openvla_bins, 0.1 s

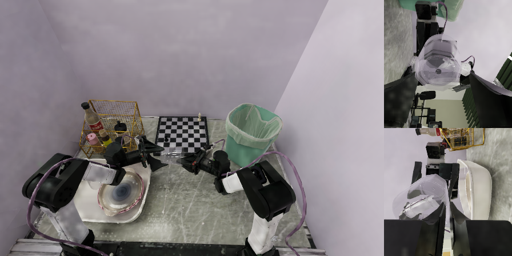R -52 146 767, -87 -31 39, 2 77 64, 5. L -128 119 735, 95 -23 21, -6 -79 -60, 84. Camera 803, 2 -70 -71

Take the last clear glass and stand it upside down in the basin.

128 128 128 128 128 128 0 130 127 129 127 128 128 255
